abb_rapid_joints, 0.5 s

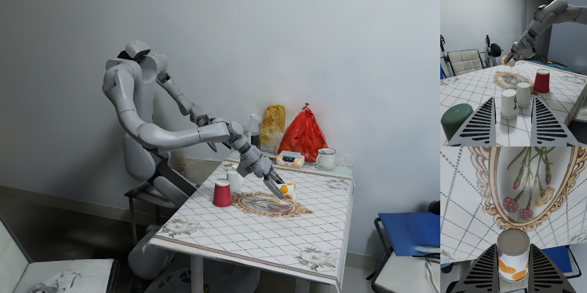R joints -46 -29 -41 -86 -92 44 48, 709 -95 102, 65 15 -75, -4 99 16, 64. L joints 157 56 -20 -121 -38 -21 -19, 335 197 147, 71 -64 -31, -67 -74 0, 74. Camera 1008 -1664 878, -33 88 -34, 94 35 0
T_ROB_R: MoveAbsJ [-45.5,-28.8,-41.4,-86.2,-92.5,43.7,48.1], vmax, fine, tool0;
T_ROB_R: g_MoveTo 63.8;
T_ROB_L: MoveAbsJ [157.1,56.3,-20.3,-120.8,-37.6,-21.1,-19.1], vmax, fine, tool0;
T_ROB_L: g_MoveTo 74.1;

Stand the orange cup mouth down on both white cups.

T_ROB_R: MoveAbsJ [-44.6,-22.3,-32.2,-83.7,-66.6,47.3,70.6], vmax, fine, tool0;
T_ROB_R: g_MoveTo 59.4;
T_ROB_L: g_MoveTo 75.4;
